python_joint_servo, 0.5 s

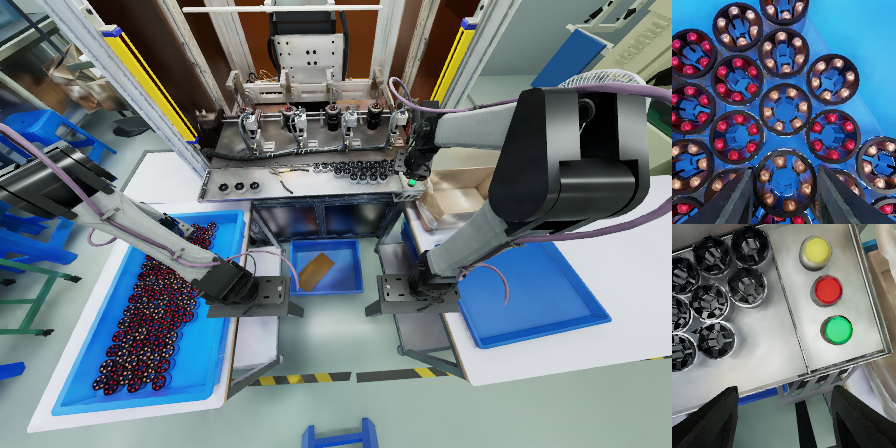R joints 0 92 55 -30 6 13, 359 -244 92, 40 -10 -91, -24 -97 0, 52. L joints 57 128 46 24 -4 -5, 208 576 -83, 23 48 -85, 90 -44 -1, 34. Camera -87 0 565, 47 -1 -88, -2 -100 1
right.servo_j([0.005, 1.607, 0.967, -0.515, 0.099, 0.230])
right.gripper.move(0.052)
left.servo_j([0.993, 2.240, 0.800, 0.424, -0.068, -0.090])
left.gripper.move(0.034)

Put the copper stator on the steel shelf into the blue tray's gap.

left.servo_j([0.994, 2.300, 0.817, 0.482, -0.066, -0.091])
left.gripper.move(0.028)
